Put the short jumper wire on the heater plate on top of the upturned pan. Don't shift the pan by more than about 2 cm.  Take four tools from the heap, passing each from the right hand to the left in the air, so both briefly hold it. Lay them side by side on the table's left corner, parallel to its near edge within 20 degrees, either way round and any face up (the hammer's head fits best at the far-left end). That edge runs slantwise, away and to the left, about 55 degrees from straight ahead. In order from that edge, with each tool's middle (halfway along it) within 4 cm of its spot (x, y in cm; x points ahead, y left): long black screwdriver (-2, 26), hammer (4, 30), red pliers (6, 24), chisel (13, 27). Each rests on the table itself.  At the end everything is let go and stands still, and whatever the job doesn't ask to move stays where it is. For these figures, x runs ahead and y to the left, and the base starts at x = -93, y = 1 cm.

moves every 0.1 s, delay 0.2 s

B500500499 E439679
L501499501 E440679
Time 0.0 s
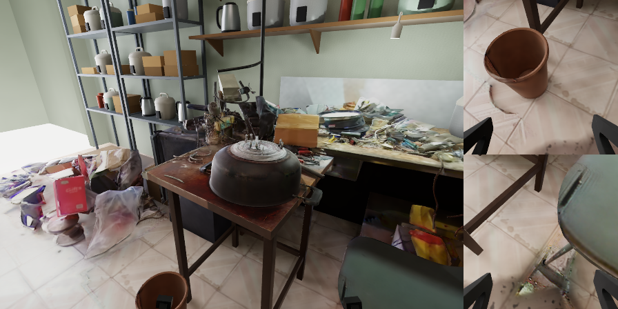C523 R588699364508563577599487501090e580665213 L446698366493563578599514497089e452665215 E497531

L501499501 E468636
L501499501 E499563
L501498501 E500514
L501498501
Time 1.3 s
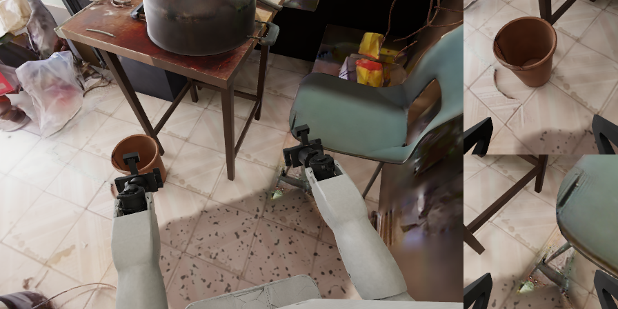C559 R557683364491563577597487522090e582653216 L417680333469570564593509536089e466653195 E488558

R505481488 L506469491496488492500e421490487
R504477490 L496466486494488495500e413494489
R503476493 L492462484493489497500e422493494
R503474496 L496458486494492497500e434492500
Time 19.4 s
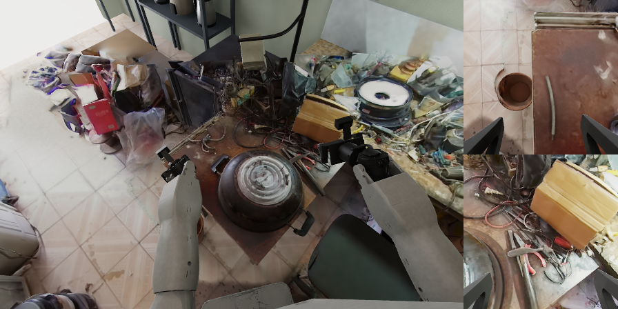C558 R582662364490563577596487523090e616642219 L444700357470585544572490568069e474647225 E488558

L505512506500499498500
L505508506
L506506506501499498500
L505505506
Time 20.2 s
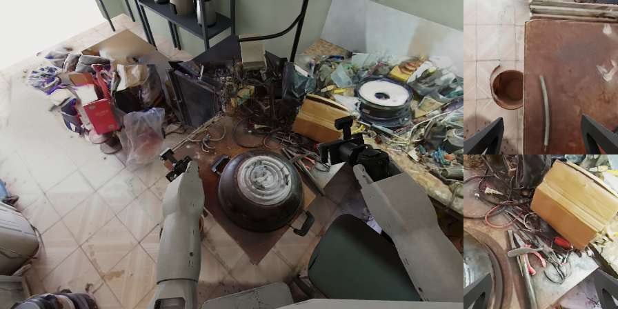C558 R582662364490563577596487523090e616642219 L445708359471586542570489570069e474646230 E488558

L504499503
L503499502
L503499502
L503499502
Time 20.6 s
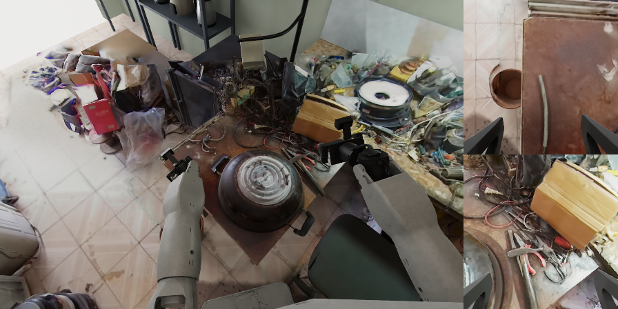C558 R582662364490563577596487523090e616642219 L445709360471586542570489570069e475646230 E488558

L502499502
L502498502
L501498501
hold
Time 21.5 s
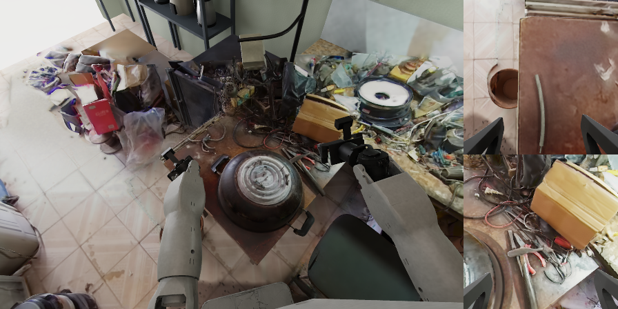C558 R582662364490563577596487523090e616642219 L446709360472586543570488571056e475645232 E488558

L502523502496498505495
L502516501497499503500
L502514501497499503500
L500514501497498503500
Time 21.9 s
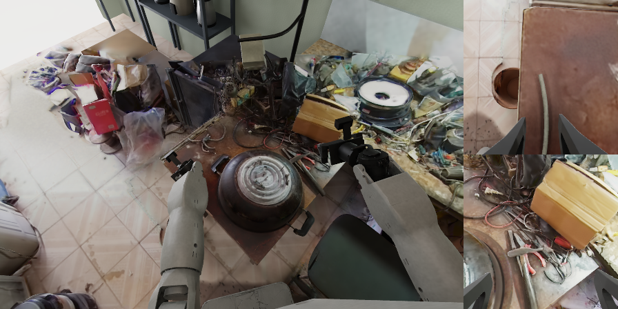C558 R582662364490563577596487523090e616642219 L446717361468587538568493573029e475644235 E488558

L501516501496499503500
L502511501497499502500
L501506500
L500504500499500502500
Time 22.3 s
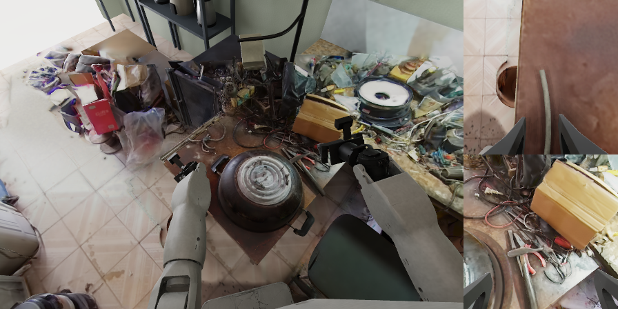C558 R582662364490563577596487523090e616642219 L446723361465587535567497574029e476643239 E488558

L499505499
L500507499498499502500
L499507500
L500504501
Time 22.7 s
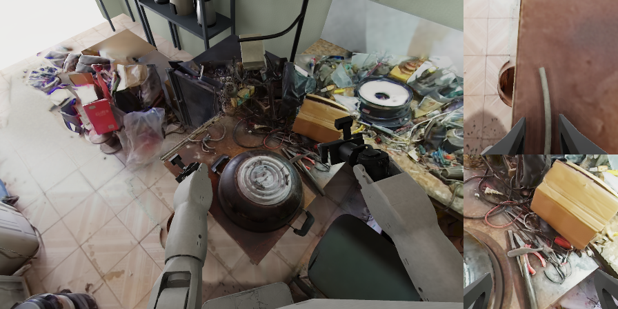C558 R582662364490563577596487523090e616642219 L446726361463587533566499575029e476642241 E488558

L500504500
L501505499
L500505498
L501504499e494499500
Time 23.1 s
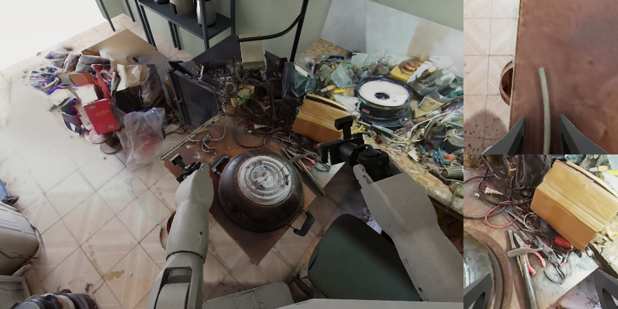C558 R582662364490563577596487523090e616642219 L446726361462586532566501575030e476641243 E488558

L502504498
L501504498
L501504499
L501503499
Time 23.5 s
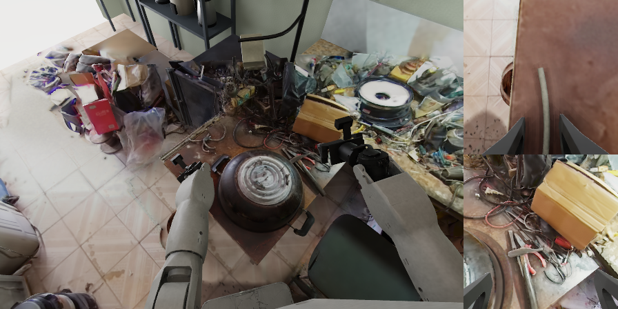C558 R582662364490563577596487523090e616642219 L447726362461586532566501575030e475641243 E488558

L501503499
L502504498
L502503499
L502503499
L502503499
L502503499
L502504499
R500499500500500500471 L502503499500501499470
R500499500500500500471 L502504498499501499470
R500499500500500500484 L503501498500501498484
L502501498
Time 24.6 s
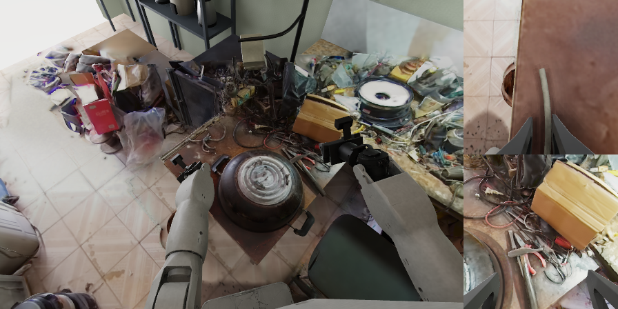C558 R582662364490563577596487523059e616642219 L446726362461586532566502575005e475641243 E488558

L502501498
L502501498
L502501498
L501501498
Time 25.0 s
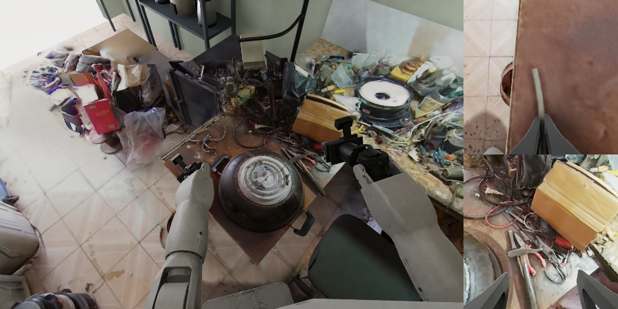C558 R582662364490563577596487523060e616642219 L446726362462586533566501575005e475641242 E488558

L501501498
L501501498
R500501500 L502496498
R500503500 L501491498
R500507500499499500500 L501481498501502500497
R499512501e510495504 L500472499502504500497
R499517501497498500500e513494506 L500464500503507498497
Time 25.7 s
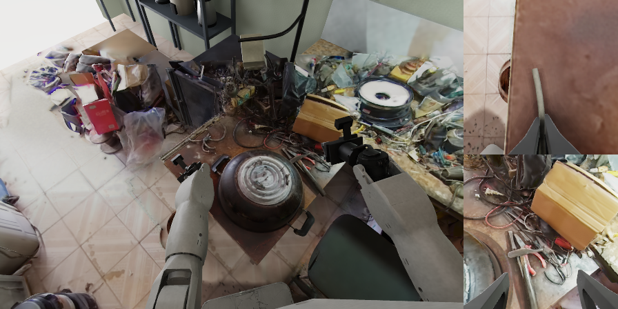C558 R582663364490564577596487523060e616642219 L449724361465588534568499573005e475642240 E488558

R501519502496498499500 L499461498503509497497
R503511503 L496473498503506499497
R499511503497498500500 L500474498504509498497
R497516502496497501500e514493511 L506468498505513496497
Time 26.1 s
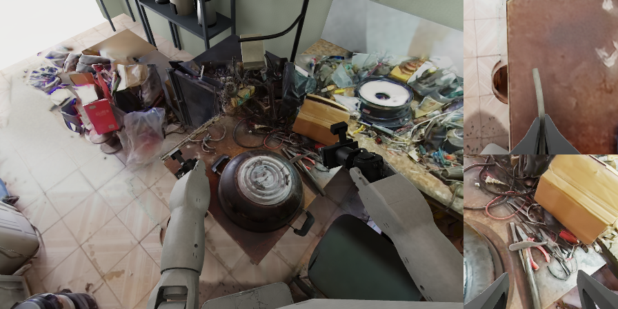C558 R582670364489567573596488525060e619640221 L450712361473588540575492566005e473645232 E488558

R500512503497498500500e516492510 L501474498504509498497
R504511504497498499500 L499474498503508498497
R503513505497498499500 L506470497504512496497
R500511504497498500500 L504472500504509498497e475501489
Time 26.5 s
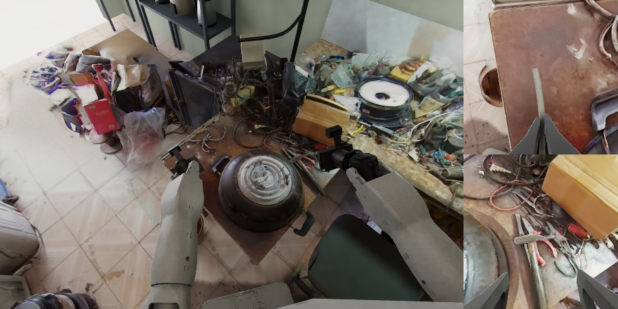C558 R581676365486570570595490529060e623639224 L454704360486587547583484554005e468647226 E488558

R499512502497498500500e511493510 L504476497503508501497e474500491
R499514503497497500500e513492512 L508474495502510501497
R502511504497498499500 L507471497502509501497
R503510505498499499500 L514473498502508500497
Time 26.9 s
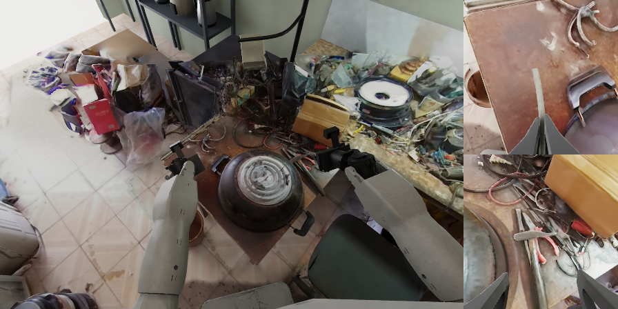C558 R579682365483574565594492533060e625638227 L459694358498585552589478539005e462647222 E488558

R500511503497498499500 L521473496501509501497e478497498
R498513502497497500500e512492513 L525472495501510501497e473496499
R501513503497498500500e513490514 L517473495501510504497
R504511505497498499500 L509471498502507505497
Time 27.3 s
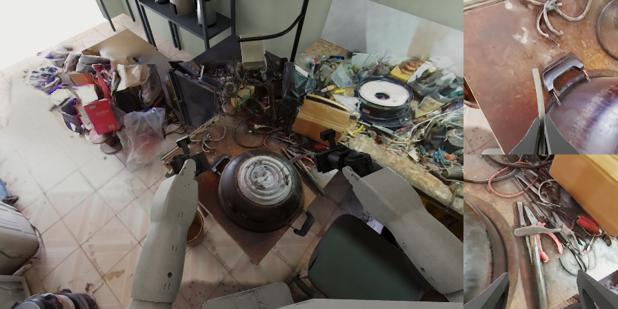C558 R579688365482576562593493536060e627636231 L473686355511585552593473525005e457647220 E488558

R505511506497498499500 L518471497501508504497
R500512504497498500500 L528475495501509504497e471491510
R499514503496498500500 L527478496502510505497e471490512
R499513503497498500500e508492514 L514480499502507506497
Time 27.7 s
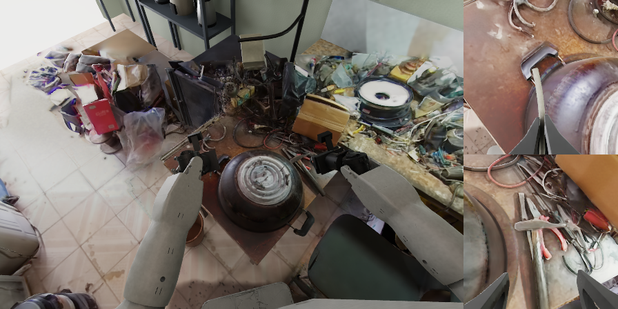C558 R580693367481579558592494538060e630634235 L484678352516585550596474512005e450646221 E488558

R500512504497498500500e510491515 L517485499502506505497
R504511505497498499500 L527490496502507505497e489493513
R505510506498498499500 L533493494501507505497e487492514
R501511504497498500500 L527496495501506505497
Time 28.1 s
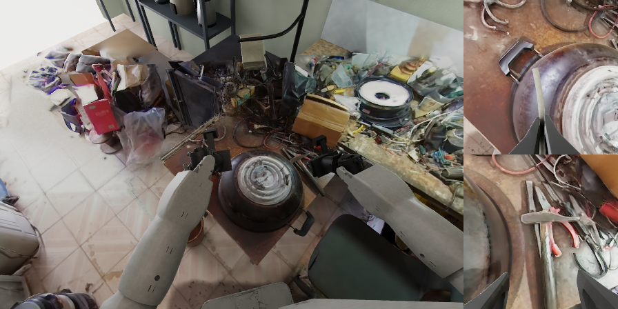C558 R579700367479582553591496541060e631633240 L494674350518585549598479501005e444644224 E488558

R500512501497498500500 L515495502503504506497
R501510501497498499500e506493512 L514497502503503505497e489491515
R501507502e508491512 L516498499502503504497e485489517
R504505504499499500500 L508501501501502504497
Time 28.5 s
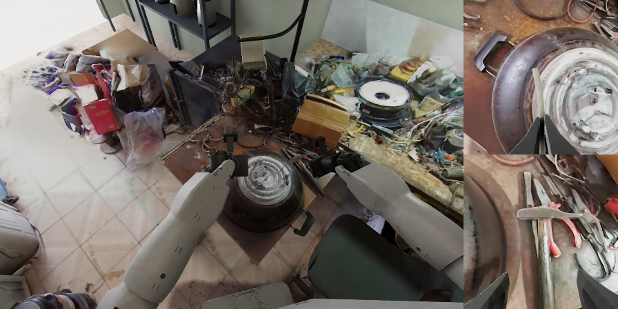C558 R578705366478585549590498544060e631632243 L506674348520586548598482492005e442642228 E488558

R506503506 L494501508502499505497
R503504503499499500500 L496503506502499504497e485490513
R499505500 L500502503502500503497e482488515
R500504500498499500500 L497500504502501503497
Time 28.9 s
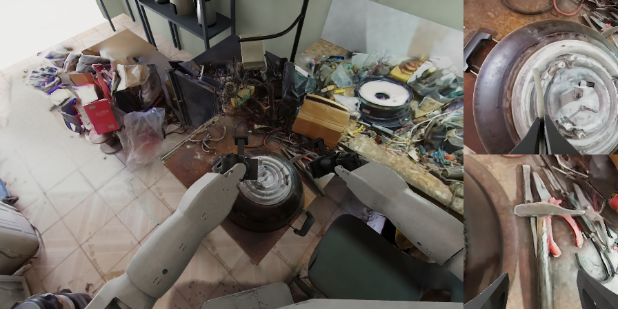C558 R579708367477585547589499545060e633630246 L511677346520586547598483489005e438640232 E488558

R501503502e506493509 L492498509502499503497
R500503502e507492510 L497501506502499503497e489490512
R503500503500499499500 L501501503e487489514
R505498505 L496497505502500503497
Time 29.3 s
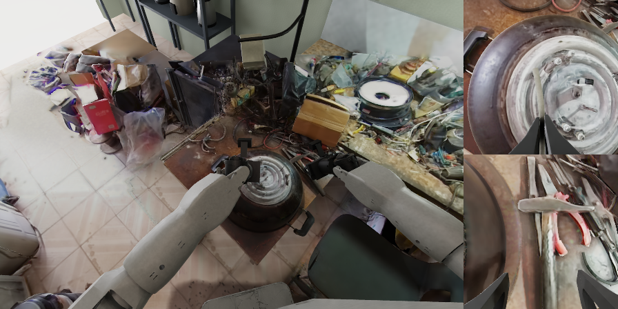C558 R577711366476586544588501547060e633630248 L512679346520586547598484488005e434638235 E488558

R503497504 L491494509502499502497
L492496507
L493497505
L495496504
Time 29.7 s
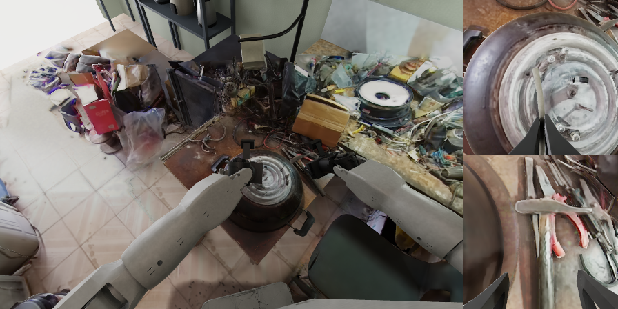C558 R579710368477586545589499547060e634629249 L514680345520586546598485486005e432636238 E488558

L495497504
L496497504
L497497503
L498498501
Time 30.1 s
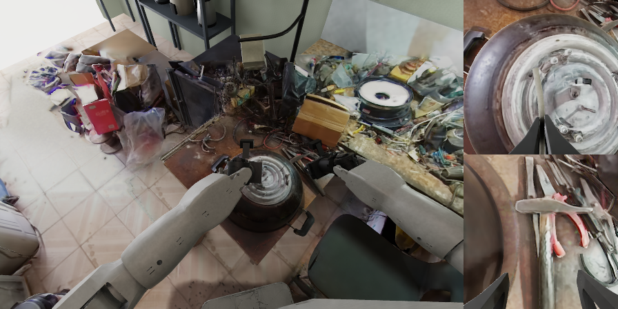C558 R579710367477586545588499547060e634629249 L513679346519586547598486486005e432636238 E488558

L498499501
hold
hold
hold
